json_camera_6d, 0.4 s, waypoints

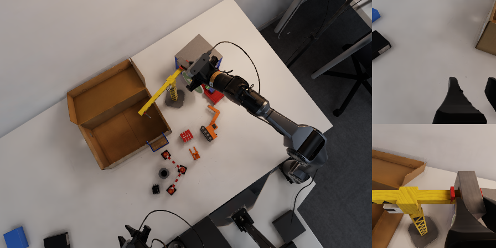R 12 -201 852, -61 -45 65, 65 -76 9, 22. L -211 378 830, -67 -31 68, 54 -83 15, 35. Camera 1088, 0 -16 -99
{"right": {"position": [0.012, -0.201, 0.852], "rotation": [-0.453, -0.481, -0.751, 0.649, -0.755, 0.092], "gripper": 0.022}, "left": {"position": [-0.211, 0.378, 0.830], "rotation": [-0.513, -0.464, -0.722, 0.538, -0.829, 0.151], "gripper": 0.035}}

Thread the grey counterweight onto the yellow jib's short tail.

{"right": {"position": [0.006, -0.196, 0.852], "rotation": [-0.451, -0.481, -0.752, 0.649, -0.755, 0.093], "gripper": 0.000}, "left": {"position": [-0.211, 0.378, 0.830], "rotation": [-0.513, -0.465, -0.722, 0.538, -0.829, 0.151], "gripper": 0.036}}
